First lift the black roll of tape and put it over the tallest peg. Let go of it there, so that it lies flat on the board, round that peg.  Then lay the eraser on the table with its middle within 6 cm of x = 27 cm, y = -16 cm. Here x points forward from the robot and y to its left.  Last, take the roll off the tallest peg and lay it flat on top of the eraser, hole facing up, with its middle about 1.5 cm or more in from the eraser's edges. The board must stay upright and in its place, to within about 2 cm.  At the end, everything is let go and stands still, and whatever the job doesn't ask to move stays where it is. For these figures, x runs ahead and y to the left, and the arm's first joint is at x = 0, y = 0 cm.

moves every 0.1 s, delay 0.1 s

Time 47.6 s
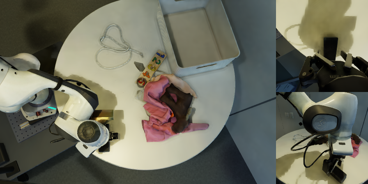C574 R466758270500600500600500503088e376632319

R500499500500499500460
R500499500500499500460
R500499500500499500460
R499499500500499500460
R499499500500499500460
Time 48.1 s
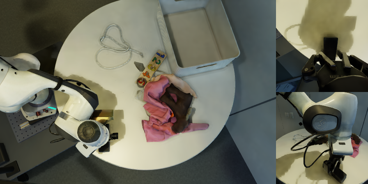C574 R466758270500600500600500503058e376632319

R499498500500499500460
R499499500500500500460
R499499500500500500460
R499487500500499500460
R499475501500498500460
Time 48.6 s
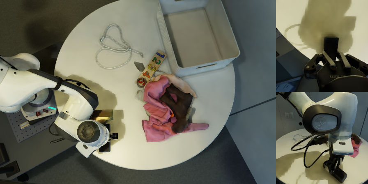C574 R466758270500600500600500504045e374632320

R497464516500495501490
R495456532500492501490
R494465545500491501490
R493476551499492501490
R490489552499493502490
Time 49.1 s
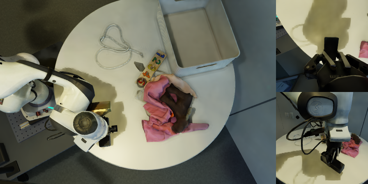C574 R467747278502600500599498512045e366633322

R488497552499495502490
R488500551499496502490
R488500550499497502490
R488499550499497502490
R489498550499497502490
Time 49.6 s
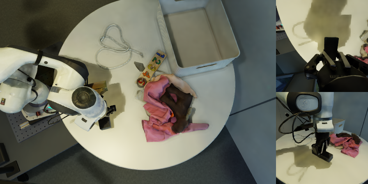C574 R465746297502600500597498523045e356635325

R489498548499497502490
R489500548499497502490
R489502546499497502490
R490502534
R491508524
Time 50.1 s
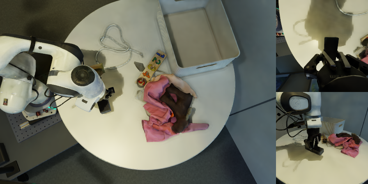C574 R463746315502600501595498531045e350637325

R493514517498501502490
R495512510498502502490
R498515506498502501490
R501517503499503500490
R502518502499503500490
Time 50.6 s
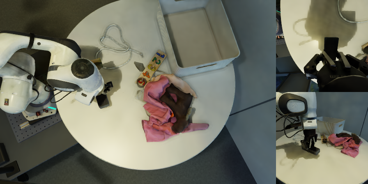C574 R460750320501600501594499533045e349638325

R502518502499503501490
R503516502499503501490
R504515502499503501490
R504514502499503501490
R503514502498503501490
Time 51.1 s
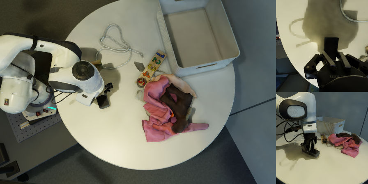C574 R460754320501600501594499533045e351637325

R503513501498503501490
R503510501498503501540
R503507501498503501540
R503505501498503500540
R504504501498503500534
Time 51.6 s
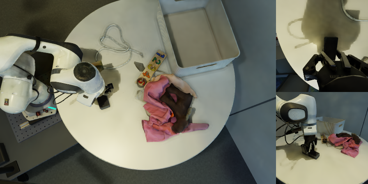C574 R460757320500600501595499533059e354636325

R503504501498503500524
R503504501498503501515
R502504501499502501505
R502503499
R502501498
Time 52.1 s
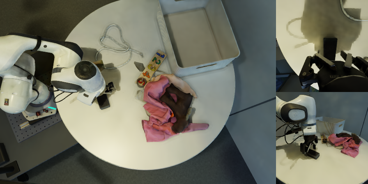C574 R460758321500600500595500531087e354636325

R502500498
R502498498
R502497498
R501497498
R500498498
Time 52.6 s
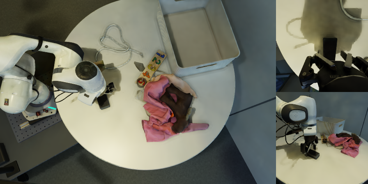C574 R461758321500600500595500530087e356635325

hold
hold
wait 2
R499488500
R499476500
R502460501500492500500
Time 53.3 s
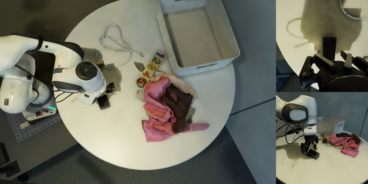C574 R461757321500600500595500530087e355636325

R505448502500485500500
R516451506500480499500
R526459510500477499500
R521475510500482500500
R527488511500482502492
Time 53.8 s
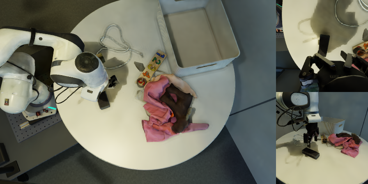C574 R468740323503600500588498548087e354636325

R533497511499482503492
R538500511499482503495
R544502512500482503496
R549503512500482502500
R549503511500482501495
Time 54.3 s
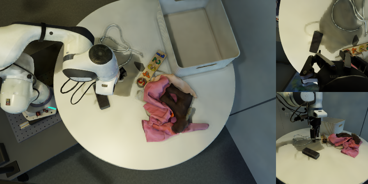C574 R478739327501600500578499563077e364633323

R552502512500482501500
R551502511499482500500
R548502510499483500500
R539502507499487499500
R533501506499489499492
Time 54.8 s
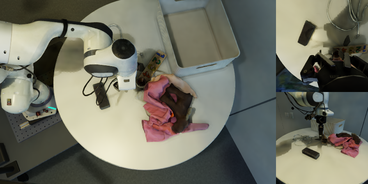C574 R494739333500600501564500577075e381632323

R528500504499490499492
R525499503499491499495
R522499502499492499500
R518499502499493499500
R515499501499493499500
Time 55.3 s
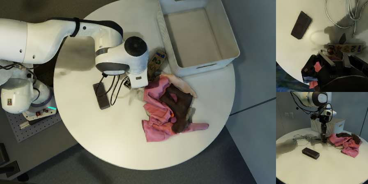C574 R502739335500600501556499583066e390632323

R514499501498494499500
R513499501498494499500
R513499501498494500500
R510499500499495500500
R507499499499497500500
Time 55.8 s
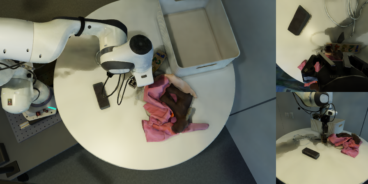C574 R506739336500600501551499586066e394633324

R504499498
R502498498
R501498498
R501498498
R500498498
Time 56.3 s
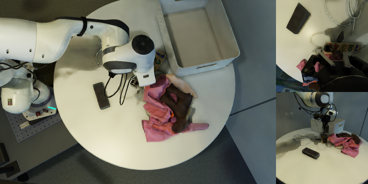C574 R508739336500600501550499586066e395633324

R500499498
hold
hold
hold
hold
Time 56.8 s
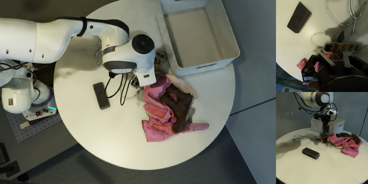C574 R508739336500600500549500587066e395633323

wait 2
R499503500500493500500
R499507500500486500500
R498511500500481500500
R498513500500479499500
R499516500500480499500
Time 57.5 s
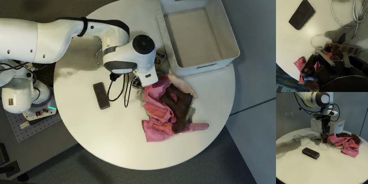C574 R508740336499600500537500593066e396633324

R499517501500482498500
R500522501500488498500
R501525501500494497500
R501526500500497497500
R501523500501499497500
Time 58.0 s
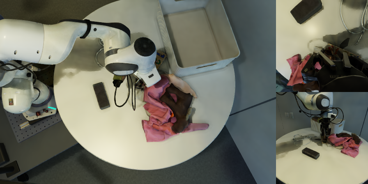C574 R507746336497600499520501598066e399634324

R501517500501499497500
R501513500501500496500
R501512501501500496500
R501512501501500496500
R501513501501500497500
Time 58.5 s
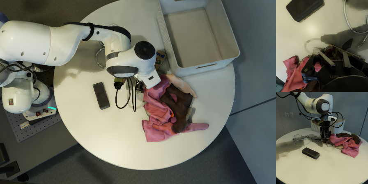C574 R507751336497600499519501598066e401634324

R501514501501500497500
R501512501501500497500
R501509501501501496500
R501506501501501496500
R500504501501501496500
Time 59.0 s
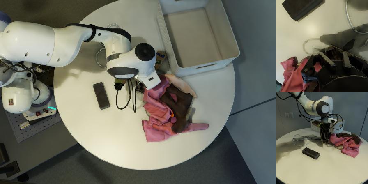C574 R507754336497600499519501598066e403635324

R500503502501501496500
R500503502501501497500
R499502501
R498500501
R498498501
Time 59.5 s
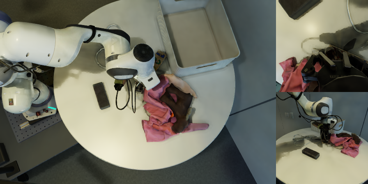C574 R508756336499600500519501598066e403635324

R498497501
R499497501
R499498502
hold
hold
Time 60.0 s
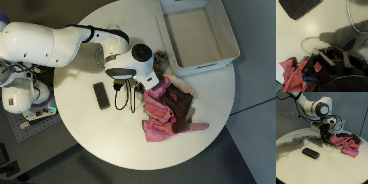C574 R507755336500600500519500598066e402634324

hold
hold
hold
hold
R500500500500500500460
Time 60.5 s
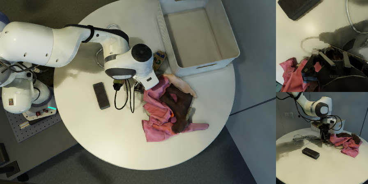C574 R507755336500600500520500598066e401634324

R500500500500500500460
R500500500500500500460
R500500500500500500460
R500500500500499500460
R500500500500499500460
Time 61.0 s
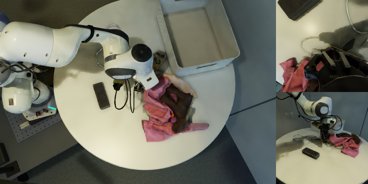C574 R507755336500600500520500598045e401634324

R502487502500499500460
R503474504
R501452503
R497434501
R481443495
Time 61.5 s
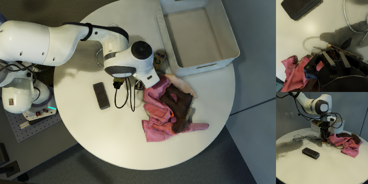C574 R508747337501600500519499598045e397634324

R467459489
R456478485
R449492482
R445499480
R444501479
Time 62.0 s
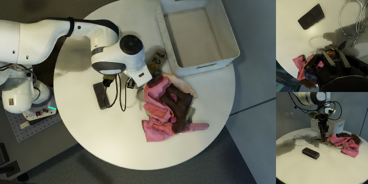C574 R498737334501600501521499598045e384632322

R456500483
R457499482
R456499480
R451500477498498500490
R461499479497498500490
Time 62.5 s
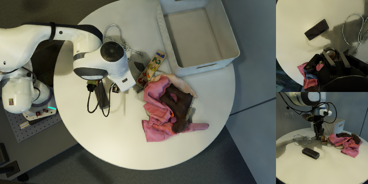C574 R483738330500600502522498598045e370632320

R458498478497497500490
R456498477497497500490
R453499475497497501490
R455504475497497500490
R460508477497497500490
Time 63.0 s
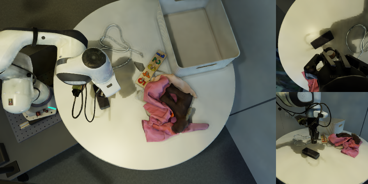C574 R469739325500600503522497598045e356636318

R470508481497498500490
R479511483497498500490
R487512485497498500490
R492514486497497500490
R497510486497497499490
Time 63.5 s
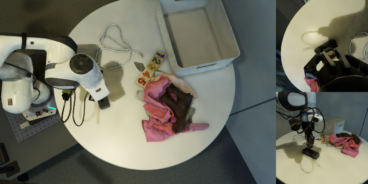C574 R459743323500600503522497598045e346639318

R501509487496497499490
R503508487496498499490
R503508487496498499490
R503509487497498499490
R504510487497498499490
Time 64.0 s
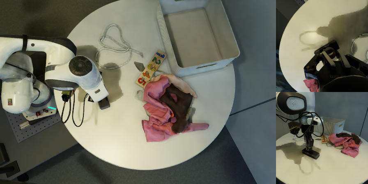C574 R458747323500600503521497598045e346639318

R504510487497498499490
R504508487496498500490
R504505487496498500490
R505502487496498500490
R505501487497498500490
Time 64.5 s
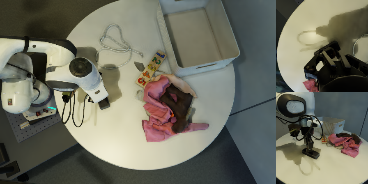C574 R458750323500600503521497598045e347639318

R505501487497498500490
R505501487497498499490
R505500489497498500490
R504500493
R503499497
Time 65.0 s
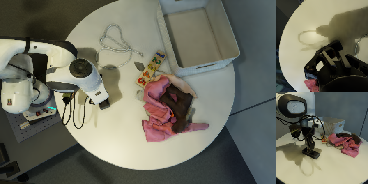C574 R459750320500600501520499598045e347639318

R503498499
R502498500
R501498501
hold
hold
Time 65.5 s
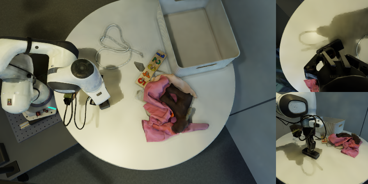C574 R460750320500600500519500598045e349638319

hold
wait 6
R497501500
R496503500
R496503500500501500525
R496503500500500500525
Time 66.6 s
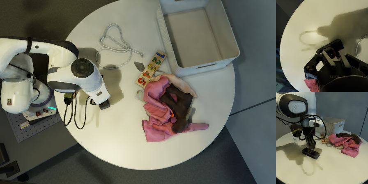C574 R460750319500600500519500598045e349638319

R496503500500500500525
R496503500500500500518
R496503500500500500508
R496503500
R496502500
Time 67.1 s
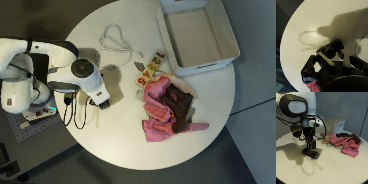C574 R459750319500600500519500598070e349638319

R498501500
hold
hold
hold
hold
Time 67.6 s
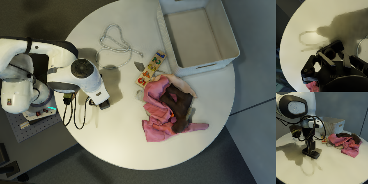C574 R459751319500600500519500598070e348638319

R500489500
R500479500
R500461500
R500444500
R501435501
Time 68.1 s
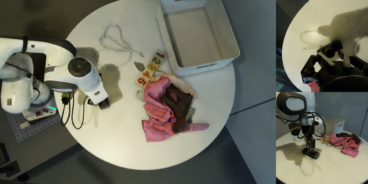C574 R458745319501600499520500598070e344640319

R501433502
R501453503
R501472504
R500489506502500503500
R500497506502500503500
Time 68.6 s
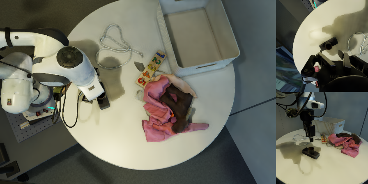C574 R458727318503600498520501598070e338644319

R501498506502500503500
R501498506502500503500
R502498506502500503500
R503498506
R503498505
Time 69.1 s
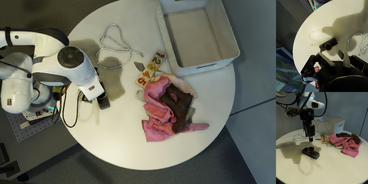C574 R458727318501600499520501598070e338643319

R502499503
hold
hold
hold
hold
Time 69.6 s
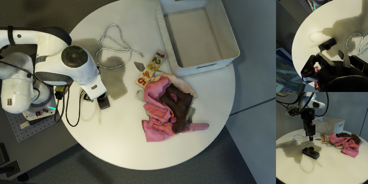C574 R459727319500600500520500598070e340642318

hold
hold
hold
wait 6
R499502500
R499502500
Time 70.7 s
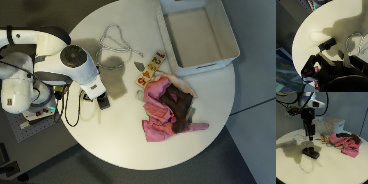C574 R459726319500600500520500598070e340642318

done
